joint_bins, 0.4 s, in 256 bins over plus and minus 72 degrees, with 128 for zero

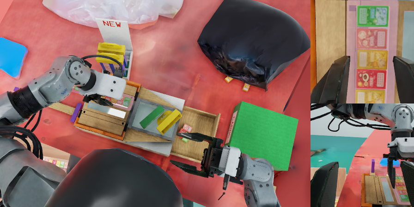R joints -31 -54 42 -5 60 -26 70, 172 -25 257, -21 96 16, 98 21 0, 49. L joints -22 72 -17 -18 -11 34 -66, 226 188 120, 8 -41 -91, -98 -18 -1, 35. Camera 115 -1 788, 22 11 -97, 46 -89 0

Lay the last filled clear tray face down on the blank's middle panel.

128 128 128 128 128 128 128 157 129 129 129 127 127 128 128 108
